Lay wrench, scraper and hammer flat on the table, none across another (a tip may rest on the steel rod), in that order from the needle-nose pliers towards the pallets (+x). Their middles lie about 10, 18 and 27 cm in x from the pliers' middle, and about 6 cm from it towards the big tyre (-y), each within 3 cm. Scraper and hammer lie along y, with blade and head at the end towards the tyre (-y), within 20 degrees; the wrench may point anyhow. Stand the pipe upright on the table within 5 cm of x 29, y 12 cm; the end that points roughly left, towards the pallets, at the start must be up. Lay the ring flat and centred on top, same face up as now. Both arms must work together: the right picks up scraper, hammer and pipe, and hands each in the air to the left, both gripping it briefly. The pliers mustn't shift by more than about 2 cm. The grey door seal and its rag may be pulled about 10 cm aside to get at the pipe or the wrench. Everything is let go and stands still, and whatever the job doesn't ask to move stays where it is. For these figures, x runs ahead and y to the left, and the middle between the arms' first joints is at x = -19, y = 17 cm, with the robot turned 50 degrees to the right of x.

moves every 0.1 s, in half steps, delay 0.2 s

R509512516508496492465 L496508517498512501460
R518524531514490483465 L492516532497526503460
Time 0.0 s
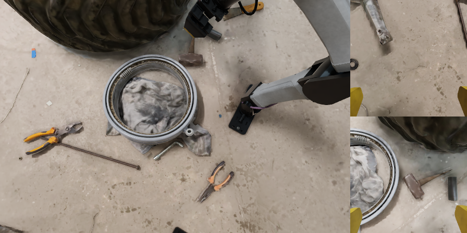C579 R516608340458588523548500588086 L434609186457588520544501590086

R536546554520484470482 L492534558495544504460
R553560571524478459500 L490544578496560506479
R568574582522474451500 L495554598496572506488
R575582583522468445500 L498558606499578507500
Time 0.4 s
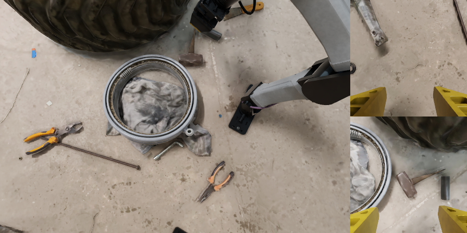C579 R520613346465590527544490589060 L435614191462590523557503582036

R582580584516464441500 L508560610500582511500
R584576583513462440500 L515560611503582512500
R586570587507460440500 L527560608505584511500
R589570585500460439500 L532560608507584512500
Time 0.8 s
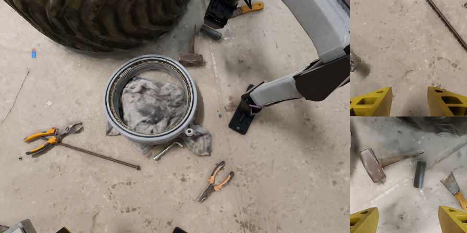C579 R534627361490595531526473593060 L439627208475591534586505550035

R588566588494460441500 L542562602507584512500
R588566588489460444500 L549562599509584511500
R586562592484462448500 L560562594512584512500
R581556596482464453500 L568562591514584511500
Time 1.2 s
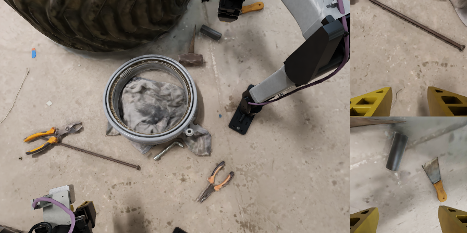C579 R546637373508596528507471596060 L446638220487591540598507516035

R576550600482466458500 L577564582515584509500
R573548599481468462500 L582562578515584509500
R571554593479470466500 L589562568517582508500
R570558592476472471500 L595562559518582507500
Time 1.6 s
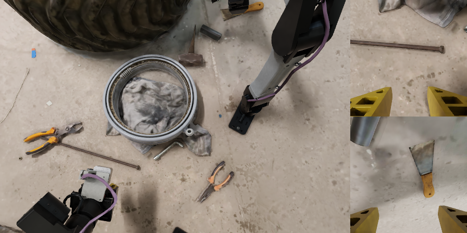C579 R558648390524594522489480597060 L458650231502590543597509476035

R565558579476476475500 L591556548519574505500
R561556565478480479500 L585548540519568503500
R551548543479482483500 L570536531518554501500
R541540530482486484500 L561528524514546498500
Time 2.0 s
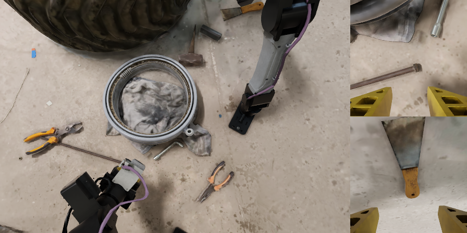C579 R568658405533593516479490597060 L472661236516589542581512443035

R531528517484488487500 L547518517512534497500
R524522511487490490500 L539514514511526495500
R519516503488494492500 L530508509508518494500
R516512497489496494500 L525506507506514493500
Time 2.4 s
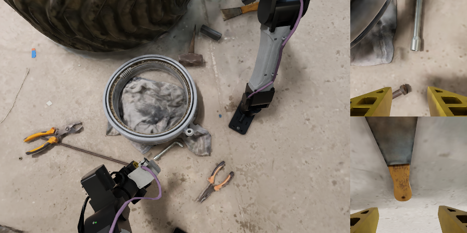C579 R572663411537592514474496596060 L479665238523588542569516429035

R513508494491496493500 L518500507506510493500
R511508491489496494500 L516500506506508493500
R510508489489498496500 L516500506504506494500
R510508489489498496500 L517500504503506492500
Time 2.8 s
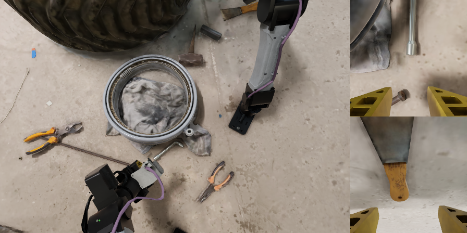C579 R573664412537592514473496596060 L480666238524588542567517427035

R510508489489498496500 L517500504503506492500
R508508488489498496500 L514500503503504492500
R506506489492498497500 L509500500502504495500
R503502492 L505500502
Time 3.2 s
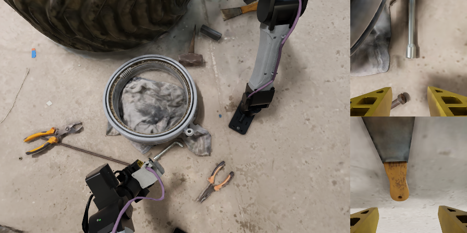C579 R574664411538592512473498596060 L481666239526587543566516427035

R500500496
hold
hold
hold
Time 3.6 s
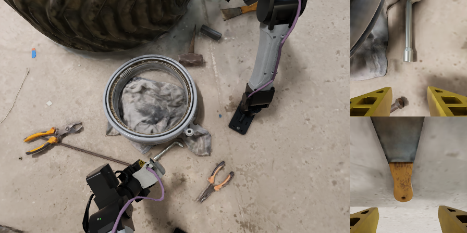C579 R574665410539592510472501596060 L482666239528586543565516426035

hold
R503512492 L505510507
R508524483 L515522513498504501500
R521558484 L523550527
R532572497 L525570537498502501500
R531552515512500502500 L518568536
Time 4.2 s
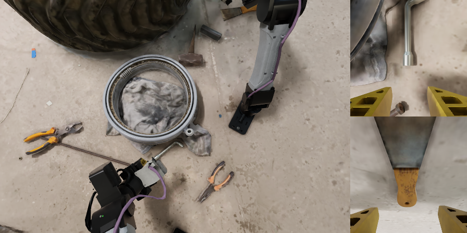C579 R575671407539592506472506596060 L485669241530586542562516423035

R522532525514500503500 L507554536502494504500
R509520526513498501500 L495530533505492507500
R503520518509498500500 L490520526505490507500
R500520511 L491516515500492504500
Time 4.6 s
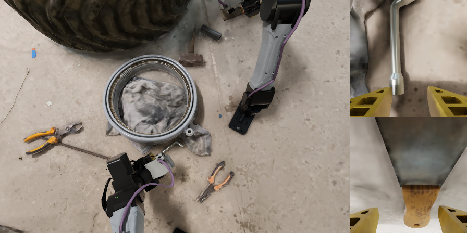C579 R581678408539592509473502596060 L489679246532585541560515422035

R501520508 L487512510498492505500
R502518504 L488508507498492505500
R502516504 L488506507498492505500
R501510502 L487504506498492505500
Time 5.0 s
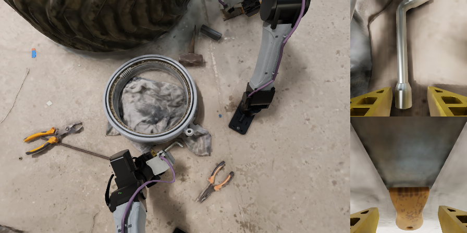C579 R580679410539591510472501596060 L489680247532585542561515422035

R501508502 L488504503498492505500
R501508502 L488504503498494505500
R501508502 L487504501498494505500
R500508500 L489504500497494503500
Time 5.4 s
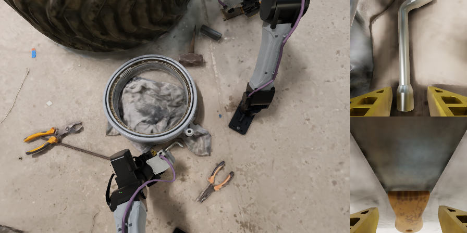C579 R580679410539591511472501596060 L489680248531585542561516423035

R501508497 L489504500497496503500
R501506497 L491502500
R501504497 L492502501
L492502501
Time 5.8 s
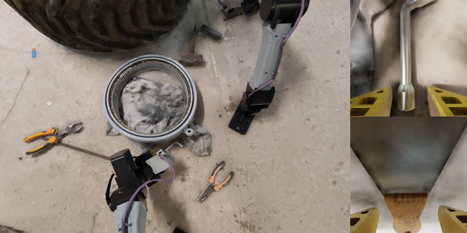C579 R581680410539591511472500596060 L489680248531585542563515424035

L492502501
L496502500
hold
hold
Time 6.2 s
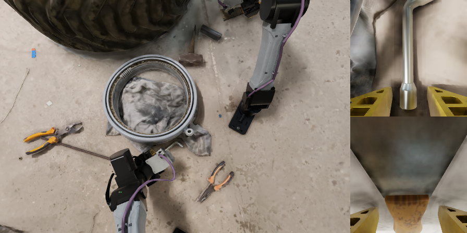C579 R581681410539591511472500596060 L488680248530586542563516424035

hold
R499500498500500500460 L499502498498500501466
R499500498500500500460 L499502498500500500466
R500500500500500500460 L502500499500500500486
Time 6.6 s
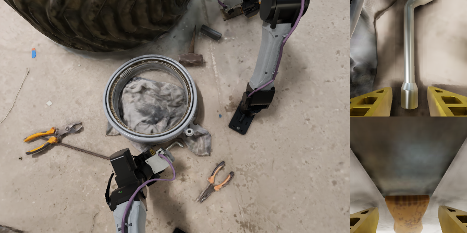C579 R581681410539591511472501596042 L488680248529586542563516424015

R500498500500500500469 L504500500501500497486
R500498500500500500469 L504500500501502497485
R500498500500500500469
R496482495498500501490 L502482488497500497490
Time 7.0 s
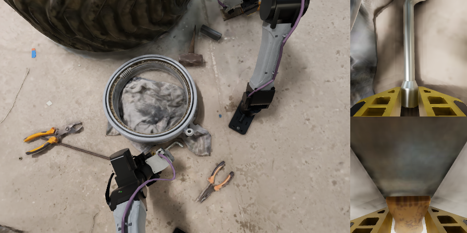C579 R581681410539591511472501596032 L488680248528586542563516424016

R493466490494500501490 L501462478492500497490
R484436487494500502490 L515434454486488497490
R472408486496500506490 L528408433480476500490
R458388479502500514490 L553404412481464502490
R441374465505500522490 L576424395477456501490
R430366445506500528490 L583468375474450500490
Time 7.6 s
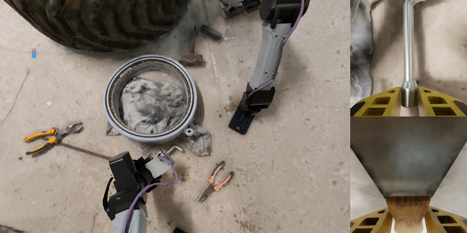C579 R579674407537593506472506596032 L491669240521590538570514429016

R425362439508500534490 L573498366472444501490
R427372427507500536490 L547512382479438502490
R427386418503500538490 L529512402487436506490
R428402405500500539490 L516512432497434508490
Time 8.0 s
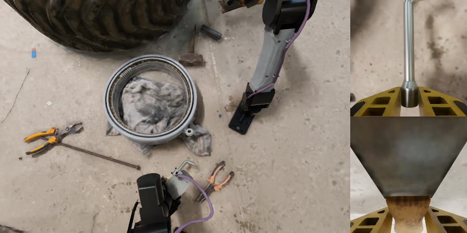C579 R570657399525596509469499595032 L503668221510595530582510443016

R427414397498500540490 L511512450503434507490
R429420391496500541490 L509508474511434506490
R431422391496500541490 L505502491519432505490
R432424388497500543490 L509496511527434501490
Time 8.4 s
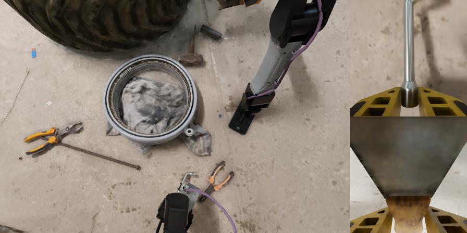C579 R562647387511599508468496595032 L507671214498595530591514461016

R432430383495500544490 L512490528535434500490
R433434381493498544490 L523490542543436494490
R435436380493498544490 L531494552550438489490
R441444388492498543490 L524520535539454490490
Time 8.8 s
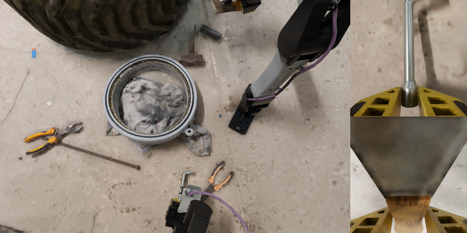C579 R554638370492600505467492594032 L511672215485591538597520489016

R448450396493500538490 L513538520529468492490
R454458415495500533490 L502532514521478493490
R460464428495500528490 L500518515517484495490
R468470446497500523490 L503500518517490493490
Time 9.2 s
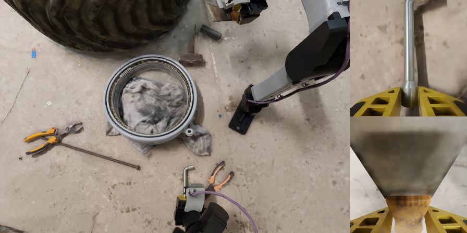C579 R549632356478598502466490594032 L513679215480588543598520503016

R473474457498502520490 L501500513513492494490
R478478468498502516490 L499498507509494496490
R480478474499502513490 L498498505507496497490
R482480478499502513490 L498498505508496499490
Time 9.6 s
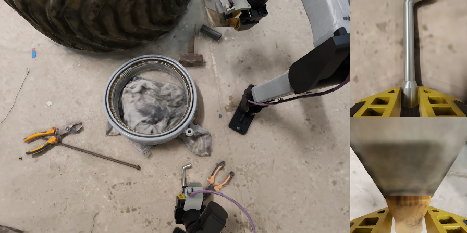C579 R547631352474597501466490594032 L514680217481587545598519505016

R483480481501502513490 L500498504506496499490
R485480480501502513490 L499496503506496498490
R486480482500502511490 L499496503506496498490
R487480484500502511490 L498496501506496498490
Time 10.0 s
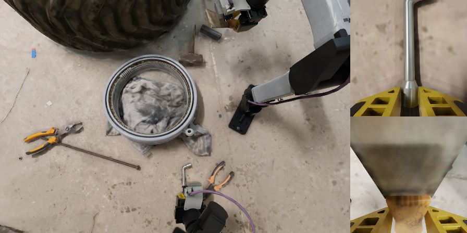C579 R546631352473596500466490594032 L514680217480587546598519506016

R487482486501502508490 L498496501506496498490
R490488491501502506490 L498496501
R494492496 L498494501
R498498501 L499494503
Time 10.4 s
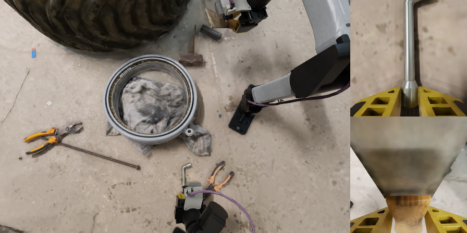C579 R545629349469595501467488594032 L513680217481587546598518507016

R500498504 L500496504
R500498504
R502498504
R502500504
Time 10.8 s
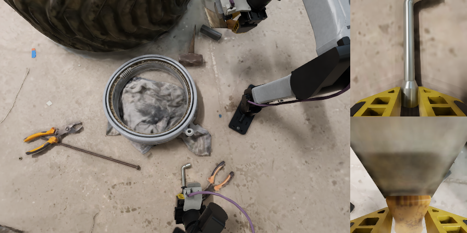C579 R545629349469595501468489594032 L513680217480586547598518508016

R502500504
R502498504
R502500504
R500500504
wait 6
R474496496501502508490 L499500498498502501519
R450492489501504517490 L499498498500502500519
R411484465498502529490 L502486490496502500516
R386478443493502540490 L505474481491502500500
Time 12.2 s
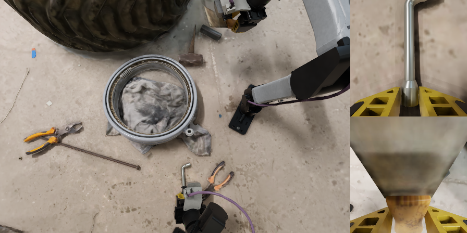C579 R540628349466594502468486594032 L513680217481586548598518508034

R372472412486498548490 L534450509500502474500
R371466394479498553490 L567430543509502450500
R380462380470494552490 L583420575519504428500
R391458371464490548490 L586420593524508420500
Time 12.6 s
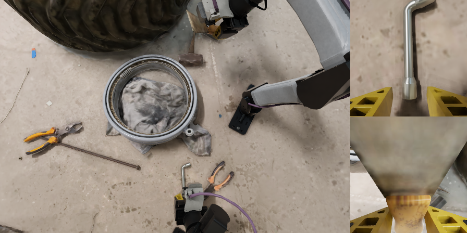C579 R524625338450587497465484592032 L516674219487586550599511508034

R409454361456486545490 L577408606534516418500
R423452353452482540490 L572390617544524420500
R448452344446478536490 L556368619558534427500
R462448338444474531490 L545350618568540436500
